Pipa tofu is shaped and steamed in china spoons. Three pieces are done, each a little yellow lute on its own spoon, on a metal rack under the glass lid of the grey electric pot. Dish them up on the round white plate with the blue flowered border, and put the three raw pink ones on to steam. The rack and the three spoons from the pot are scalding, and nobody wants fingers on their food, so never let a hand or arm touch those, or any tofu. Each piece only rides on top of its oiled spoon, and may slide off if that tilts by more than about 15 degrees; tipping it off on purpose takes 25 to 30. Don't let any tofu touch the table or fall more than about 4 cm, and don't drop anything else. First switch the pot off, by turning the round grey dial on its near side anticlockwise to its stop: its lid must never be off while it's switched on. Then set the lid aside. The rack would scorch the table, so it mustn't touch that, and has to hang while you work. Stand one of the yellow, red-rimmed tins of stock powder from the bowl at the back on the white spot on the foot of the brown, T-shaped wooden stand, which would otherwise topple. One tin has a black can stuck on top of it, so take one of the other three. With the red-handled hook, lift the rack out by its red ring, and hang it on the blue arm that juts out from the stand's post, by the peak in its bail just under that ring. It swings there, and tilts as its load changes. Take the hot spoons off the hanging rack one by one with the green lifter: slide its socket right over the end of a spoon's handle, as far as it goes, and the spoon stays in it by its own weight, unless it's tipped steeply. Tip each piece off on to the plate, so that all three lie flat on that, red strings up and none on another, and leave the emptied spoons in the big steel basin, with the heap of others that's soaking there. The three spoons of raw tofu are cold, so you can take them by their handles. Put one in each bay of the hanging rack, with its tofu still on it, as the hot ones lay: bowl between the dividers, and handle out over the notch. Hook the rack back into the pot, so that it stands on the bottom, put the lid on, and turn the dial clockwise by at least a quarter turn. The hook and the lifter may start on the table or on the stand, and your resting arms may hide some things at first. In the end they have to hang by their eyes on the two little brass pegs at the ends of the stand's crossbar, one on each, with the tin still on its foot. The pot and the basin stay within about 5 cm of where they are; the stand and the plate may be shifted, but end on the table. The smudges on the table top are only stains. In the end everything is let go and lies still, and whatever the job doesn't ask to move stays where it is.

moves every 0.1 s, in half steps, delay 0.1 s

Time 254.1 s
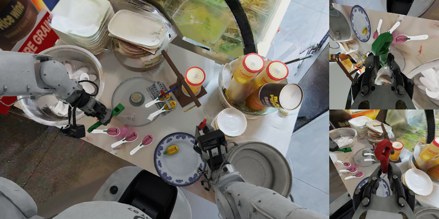C575 R530668283467530590594500534016e567572215 L450687290546582466417554517016e389570280

L552524480507526502490
L547520482504522500490
L537518486504518500490
L532516490504516500490
L530514488503514501490
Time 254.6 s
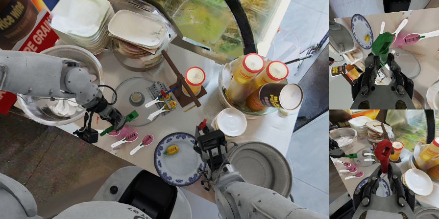C575 R530668283467530590594500534016e567572215 L462692286539584462422552536016e400572287

L525512493503512501490
L519510493502510499490
L514508497502506499490
L511506496503506501490
L513506495503506501490
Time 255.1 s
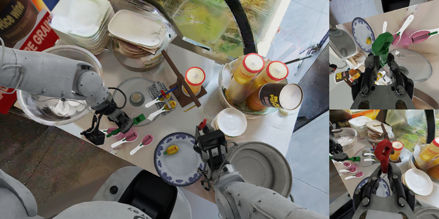C575 R530668283467530590594500534016e567572215 L467694285536585461425551543016e406573289

L513506495502506499490
L511508496500506500490
L508506499
L504502499
hold
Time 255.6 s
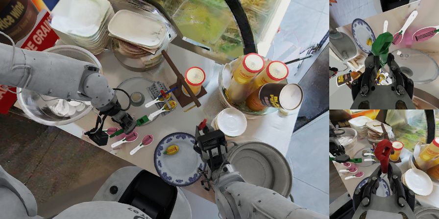C575 R530668283467530590594500534016e567572215 L469695284535585461427551546016e409574290

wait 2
L510504503502502499490
L516506509
L520506512
L520506514
L520504514
